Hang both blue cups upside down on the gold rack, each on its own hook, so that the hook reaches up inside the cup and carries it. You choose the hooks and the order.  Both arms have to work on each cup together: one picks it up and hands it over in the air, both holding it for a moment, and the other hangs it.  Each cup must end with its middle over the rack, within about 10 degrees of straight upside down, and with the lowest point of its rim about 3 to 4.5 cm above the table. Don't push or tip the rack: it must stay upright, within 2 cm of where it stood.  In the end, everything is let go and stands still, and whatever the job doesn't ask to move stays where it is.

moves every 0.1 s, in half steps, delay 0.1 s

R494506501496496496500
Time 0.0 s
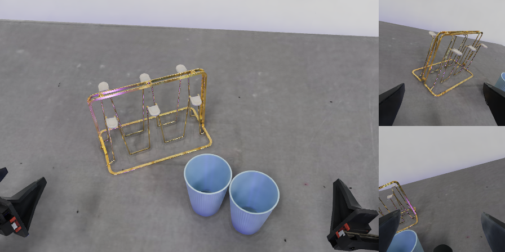C550 R558607312486512598592537509088 L438617323545523586588469463089

R488512503493494495500
R472524503487486487500
R462530504482482482500
R460536502479480476500
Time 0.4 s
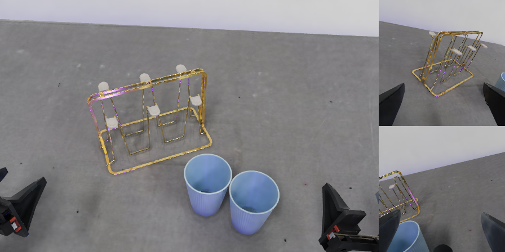C550 R553612313479521595594533514088 L438617323545523586588469463089

R462536500481478474500
R461536496483478474500
R459534492483476474500
R461534490485476471500
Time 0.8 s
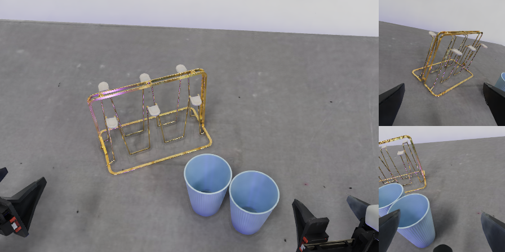C550 R545619312469538587595520525088 L438617323545523586588469463089

R467530491487478473500
R479518494492486483500
R483514494494488485500
R483512494497488486500
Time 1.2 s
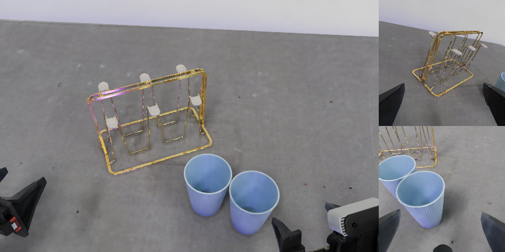C550 R540624311464548580593510535088 L438617323545523586588469463089

R483514494497488486500
R489508495497492488500
R492506497497492490500
R492504497497492492500
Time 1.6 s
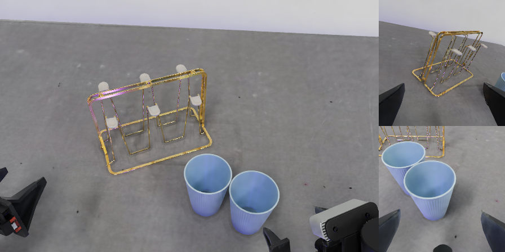C550 R537627309463554576591505541088 L438617323545523586588469463089

R489506495497492492500
R489504495499492492500
R492504497499494494500
R494502499499496494500
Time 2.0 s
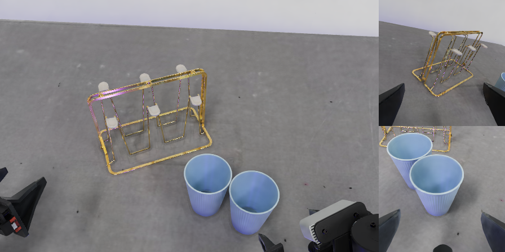C550 R535629308462557573589502546088 L438617323545523586588469463089

hold
hold
R500496500
R500496500
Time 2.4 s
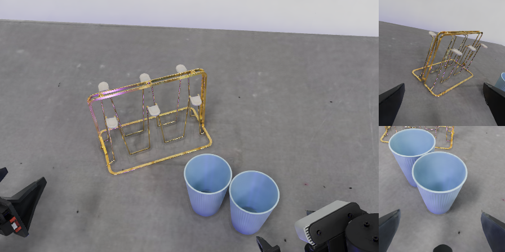C550 R535629308462558572589501547088 L438617323545523586588469463089

hold
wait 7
R493508511
R484516522
R474528541
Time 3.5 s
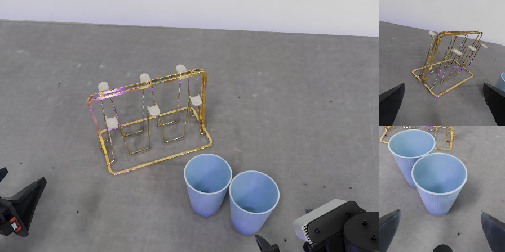C550 R534630310462559572588500547088 L438617323545523586588469463089

R469536552
R476522541504498504500
R476520543507498505500
R471530549
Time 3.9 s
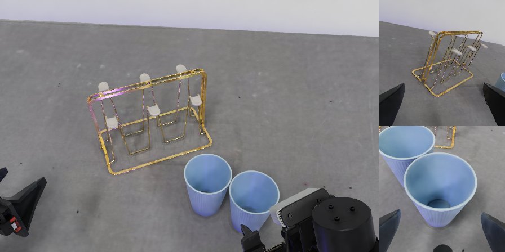C550 R530637318462559572589500546088 L438617323545523586588469463089

R472532543
R478518537
R485506526
R490502515
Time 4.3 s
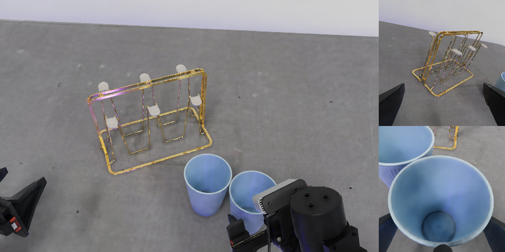C550 R526643325462558572588500547088 L438617323545523586588469463089

R493500507502500502468
R496502500500500500468
R498500500500500500481
R500500500500500500484
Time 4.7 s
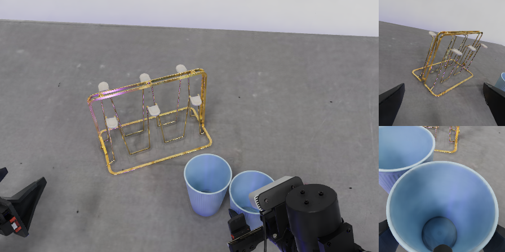C550 R525643325462558572588500547072 L438617323545523586588469463089

R500500500500500502484
R500502500500500502484
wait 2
R498492500 L502498500498500496500
R498484500 L504496500497500494500
R497456494497502506490 L510492501495502487500
R499436488495504513490 L512486503492502481500
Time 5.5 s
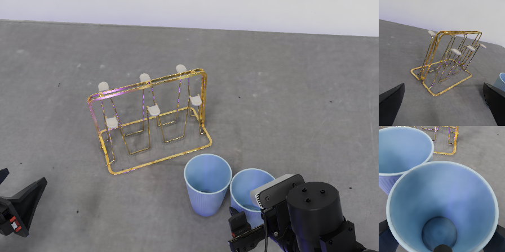C550 R526639326462557573589501546072 L439617323546523586586465463089

R499450486495502513490 L510486501494500483500
R496468480490506519490 L516482500492502479500
R495468474485510530490 L518480500487502475500
R489458475486514540490 L518476502487500471500
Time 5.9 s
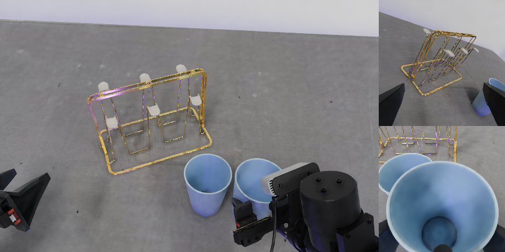C550 R525629323458554573590513542072 L442615323550523583580452465089

R485460475484514542490 L518478502487500469500
R482462478484514542490 L519478504485500469500
R480458480486516542490 L519478504485500469500
R474458485486516542490 L520476502485500469500
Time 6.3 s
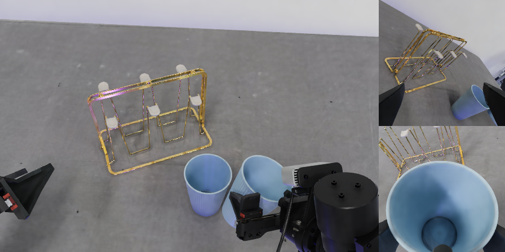C550 R522621318451548573586539532072 L446612323555522580569434470089

R473460491486516542490 L520478502485500469500
R470462497486516542490 L519478504483502470500
R466460502488518541490 L519478504483502472500
R463462510488518541490 L522476500483502472500
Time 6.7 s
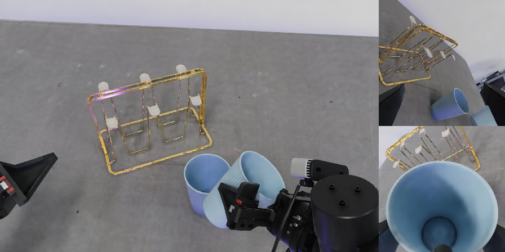C550 R516615317447542573577561520072 L450610324559521578556420479089

R463464514489518543490 L524478499483502472500
R462468518489518543490 L522480502483502472500
R460468520491518543490 L522480502481502472500
R462470524491518543490 L522478502481502472500
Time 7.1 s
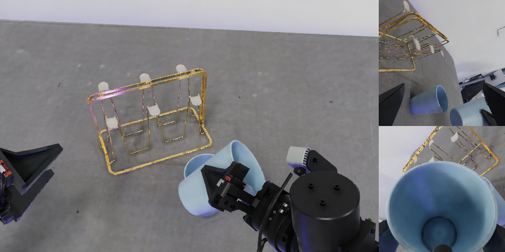C550 R510611319445536576563577509072 L454607323564520574543410487089

R463470526491518543490 L522478502481502472500
R461472526491516543490 L522478502481502472500
R461474526491516543490 L524478501481502472500
R463476528489516543490 L524480501481502474500
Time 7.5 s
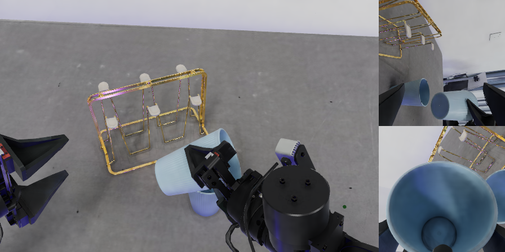C550 R502608324445527579539592496072 L459604323570518569524403500089

R463476530489518543490 L522480502479502474500
R463478530490516541490 L520482500481502476500
R469482527492514539490 L518484500484502480500
R480486518495510527490 L512486501491500487500
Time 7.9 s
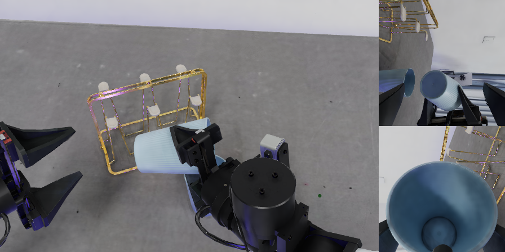C550 R495605330448519583515598487072 L463602322574516566510401513089

R483488514496508519490 L506488501495498492500
R483490514498506514490 L504490502497498494500
R483494514497504512490 L504492504497500494500
R485494512497504510490 L506492503497500494500
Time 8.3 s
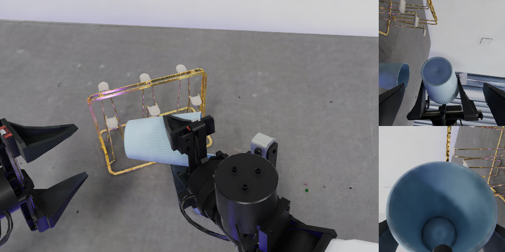C550 R492604332449516585506599484072 L464601322574516565507402516089

R487494509499504508490 L504492502
R489496509499502506490 L504492500498502496500
R489498511 L504492502
R487496511 L504494500
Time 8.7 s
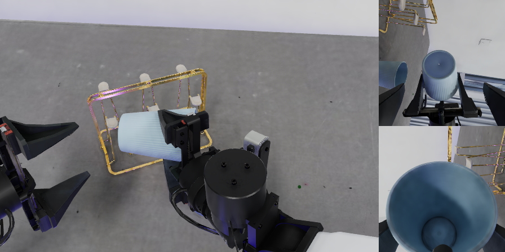C550 R490603334450515585501599483072 L465601323574515565504402518089

R491498507 L504496500
R496500502 L502494500
L502494500
L502496500
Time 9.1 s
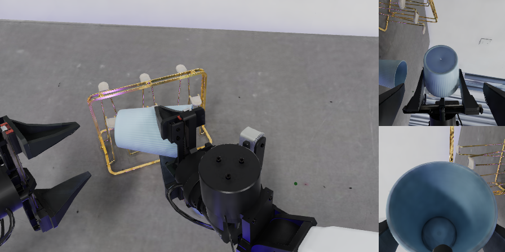C550 R489603335450515585501599483072 L465600322575515565504402519089

hold
L500496502
L500496502
L500496502
L500496502
L502496500
L502496500
L502496500
L500496502
hold
L500496500
L502496500
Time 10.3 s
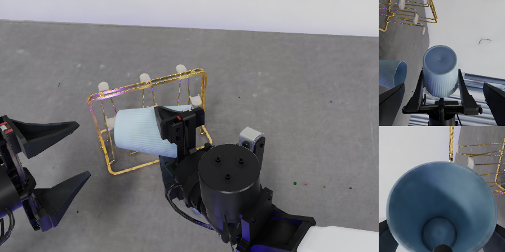C550 R489603335450515585501599483072 L465600322575515565504402519089

L502496500
L502496500
L502496500
L502496500
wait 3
L511504509500500498500
L522510516
L538514532498500496500
L547516543496500496500
L532506533
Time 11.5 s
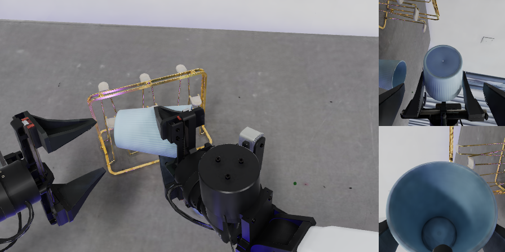C550 R489603335450515585501599483072 L471603326576516563504402521089

L531496531
L542500540
L540504538
L527498529
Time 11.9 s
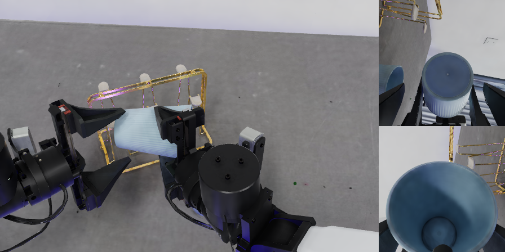C550 R489603335450515585501599483072 L480605334576517562504402522089

L514496519
L507500511
L503500506500498500460
L500498502500498500460
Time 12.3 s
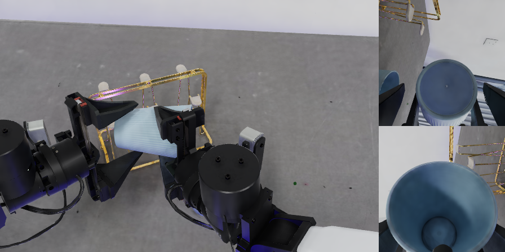C550 R489603335450515585501599483072 L482605336576516563503402521075

L498500502500498500471
L498502502500498500483
L498502502500500500483
L498502502500500500483
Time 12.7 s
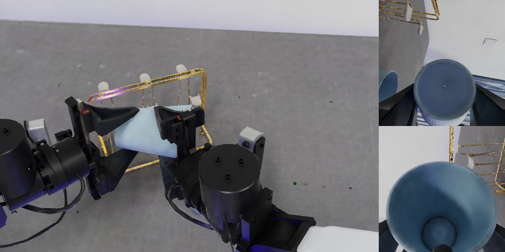C550 R489603335450515585501599483072 L482605336576515563503402521063

hold
hold
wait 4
R500500500500502500516
R500500500500502500516
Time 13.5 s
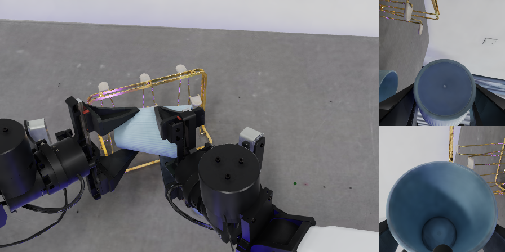C550 R489603335450515585500599483075 L482605336576515563503402521063

R500500500500502500512
hold
hold
hold
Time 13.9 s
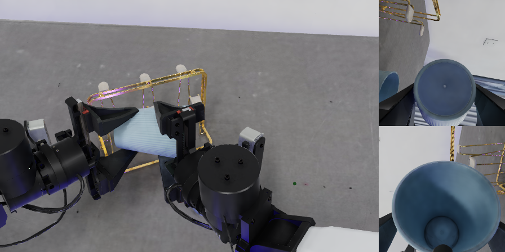C550 R489603335450514586500599483086 L482605336576516563503402521063

hold
R503502494
R508500485
R524496463
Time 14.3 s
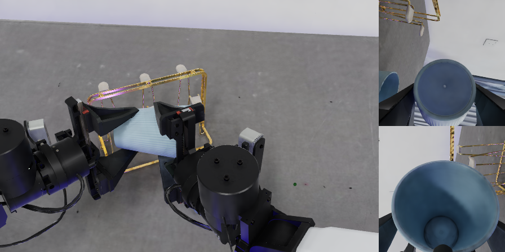C550 R489603334451515586500599483086 L482605337576516563503402521063

R536492444
R529494455
R537484474494496501500 L498494502500500504490
R552472480490492501500 L496488504499498508490
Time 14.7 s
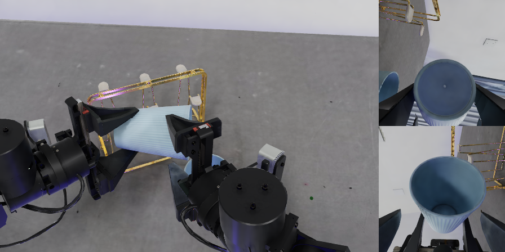C550 R495600326450515585499599483086 L482605336576516563504402521063

R540476484492492501500 L496490504499498508490
R539480492490490499500 L493494507500498518490
R548472499486488499500 L493496507499498526490
R552460500486488503500 L493494507501498528490
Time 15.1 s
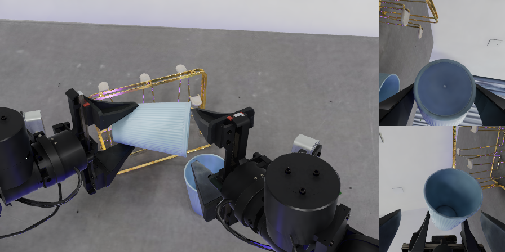C550 R505593325447518583498597477086 L481601338574522564512403520063

R551470487486486503500 L491500507500498534490
R556478476484484502500 L491500507498500538490
R542480477488488501500 L490500505499500530490
R532486477490488501500 L490502505500498534490
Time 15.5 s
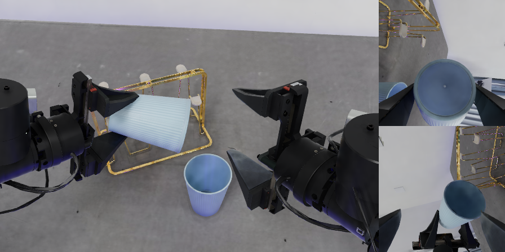C550 R516586323441523577497595470086 L480599339568535565531407519063

R533490474492490501500 L489500507498498540490
R530488477496492500500 L487496509501498546490
R518490482498494500500 L483498510501498548490
R507496489 L483500508499496548490
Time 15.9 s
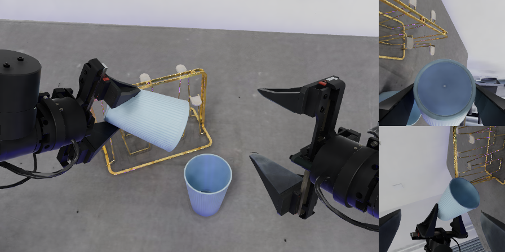C550 R521584320438526574497594465086 L478597341556551566553417518063

R501496494 L481500510499496548490
R500496496 L479500510499496548490
R500496496 L477500510499496548490
R500496496 L477500510501496548490
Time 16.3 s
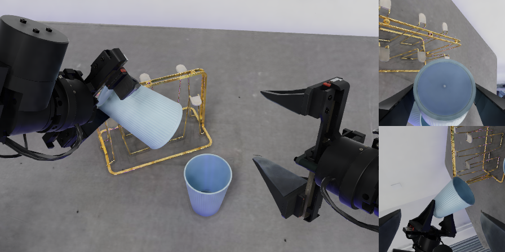C550 R522584320438526574497593465086 L476595343538564567574436518063

R500496496 L477502510501496548490
R500496496 L475502513501496548490
R500496496 L475502513499496548490
L473502513499496548490
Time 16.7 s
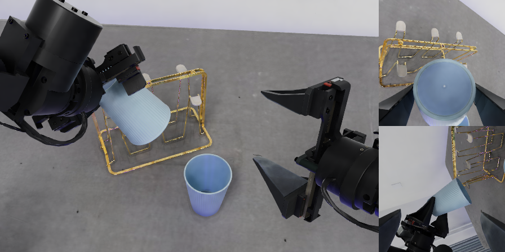C550 R522584320438526574497594465086 L473594346518571568589459518063

L473504513501496550490
L473506513501496548490
L473506511501496544490
L479504506499496530490
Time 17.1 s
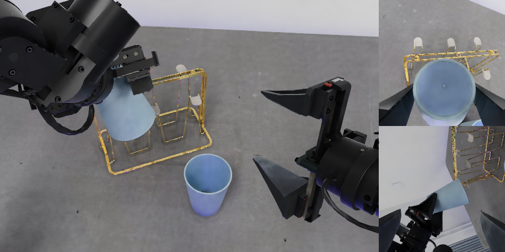C550 R522584320437526574498594465086 L470595348498573569597485519063

L481504506501496526490
L481504510501496528490
L485504508500498522490
L485504506499498514490
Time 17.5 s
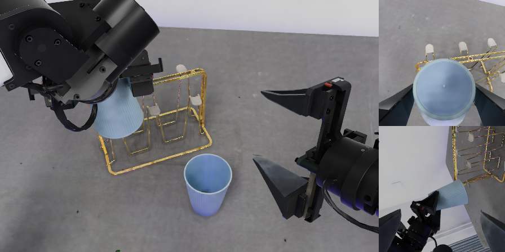C550 R522584320437525574498594466086 L469595350487571569598498519063

L483504508501498510490
L485504508501496508490
L488504503501496506490
L492504501
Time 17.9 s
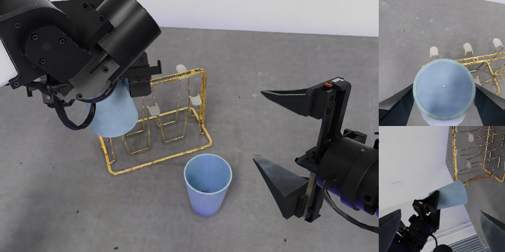C550 R522584320437525574498594466086 L468595351486571569598501519063

L492502501
L492502501
L492502501
L492502501
L492504501
L494502501
L496502500
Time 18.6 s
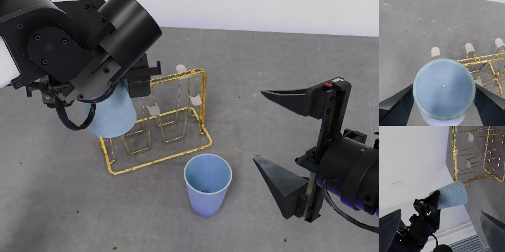C550 R522584320437525574498594466087 L467596351485571569598502520063

hold
hold
hold
hold
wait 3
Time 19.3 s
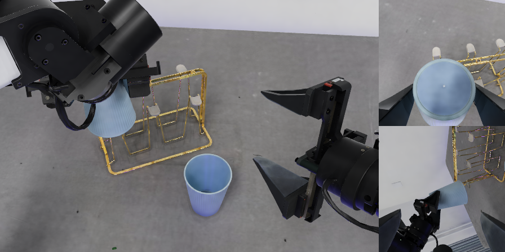C550 R522584320437525574498594466087 L467596351484571569598502520063

L498506504
L497512510
L498530516
L500548520
L502562520
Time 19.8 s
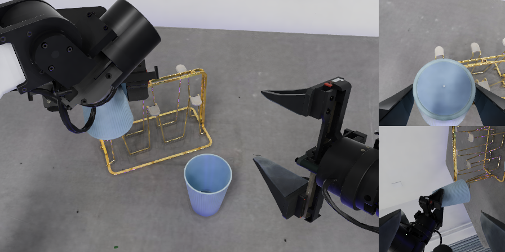C550 R522584320437525574498594466087 L465602353481571568597505522063

L506566517
L509540511
L509540509
L507556509
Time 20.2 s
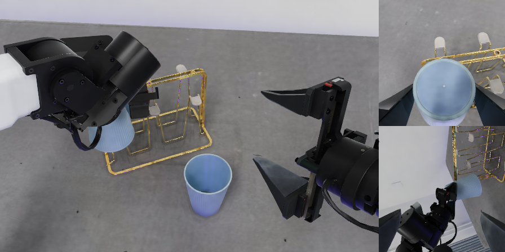C550 R522584320437525574498594466087 L465613355482570569598504522063

L507544505
L509542507
L507552509
L507554507
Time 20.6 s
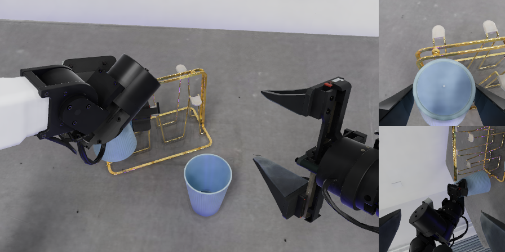C550 R522584320437525574498594466087 L464623356481570569597504522063

L509538507
L511518505
L508510503
L508506501
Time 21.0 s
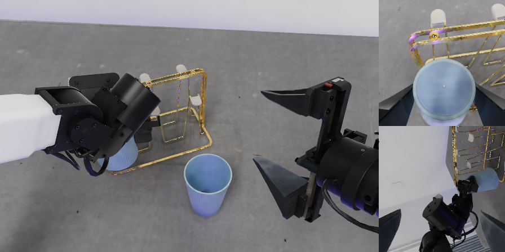C550 R522584320437525574498594466087 L464629357482570569598504522063

L508504501
L508502501498502498515
L508500501498502498515
L506500499498502498511
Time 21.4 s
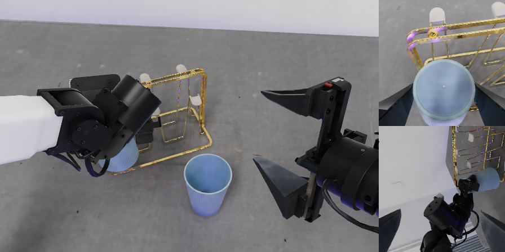C550 R522584320437525574498594466087 L464629357482570569598504522075

L506500497
L506500497
L506500499
L506500499
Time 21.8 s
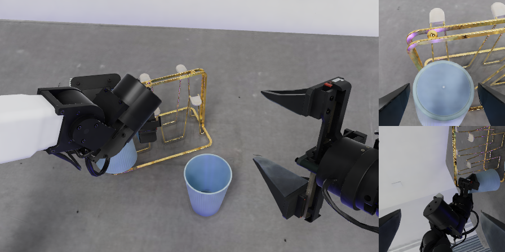C550 R522584320437525574498594466087 L464629357482570569597504522076

L506502499
L507494493
L508488485
L514464460
L518442440502504498500
L527452435504518498512
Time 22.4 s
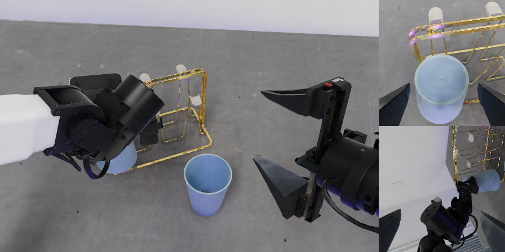C550 R522584320437525574498594466087 L466623350483570569598503520076

L534474438504530498512
L540494445504540500506
L547502453506544497500
L552508456506544495500
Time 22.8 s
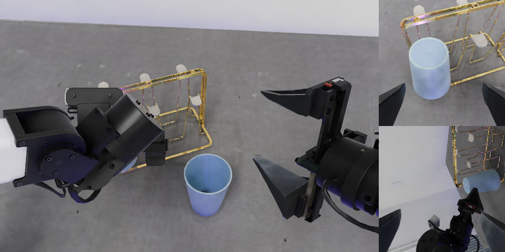C550 R522584320437525574498594466087 L472620340498568574600503500087

L554508456506544495500
L556510456508546495500
L556510456508546495500
L556510458508546495500
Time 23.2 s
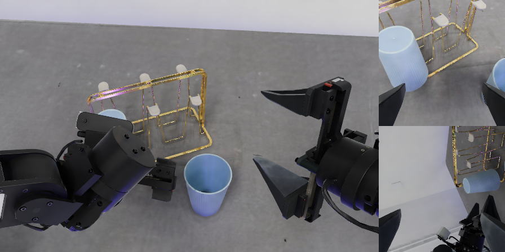C550 R522584320437525574498594466087 L480623332518564574596503474087

L556510458507546493500
L539504474504530496500
L538502476504528496500
L537506472504528496500
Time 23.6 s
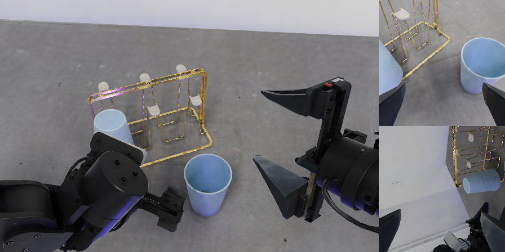C550 R522584320437525574498594466087 L486625327533561572590503456087

L537508470504530496500
L534502476503524494500
L530500479501520494500
L526500481502516496500
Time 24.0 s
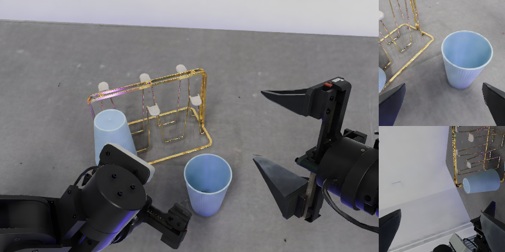C550 R522584320437525574498594466087 L490627323543559568583503445087

L522502484500514498500
L519502486500512498500
L518502484500510496500
L520502484500510496500
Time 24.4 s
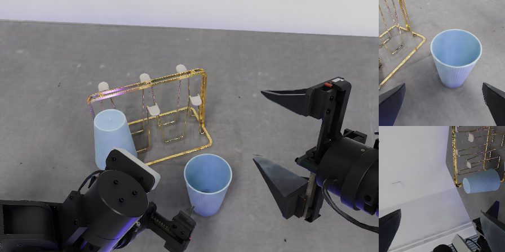C550 R522584320437525574498594466087 L492628321546559566581504441087

L520500484500508496500
L515498488500506496500
L509498493
L508496497
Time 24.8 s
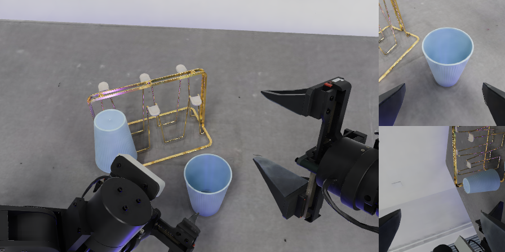C550 R522584320437525574498594466087 L494629320547559565579503439087

L508496497
L508496495
L508496495
L508496497
L508496497
L508496497
L508494495
L508494495
L506496495
L506496497
L506496497
L506496497
L506496495
L506498495
L506498497
L506498497
